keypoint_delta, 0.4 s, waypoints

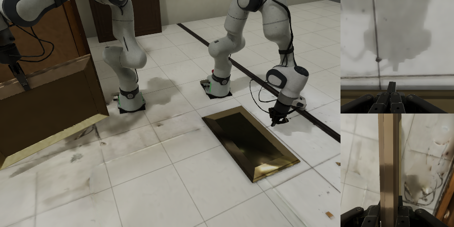R -592 490 722, 6 100 -4, -63 7 77, 22. L 590 847 860, -3 100 -1, 39 1 -92, 0. Camera 899, 0 66 75, 100 0 0

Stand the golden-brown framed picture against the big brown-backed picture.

R408505607473503515508499486 L501502497501501496498500504
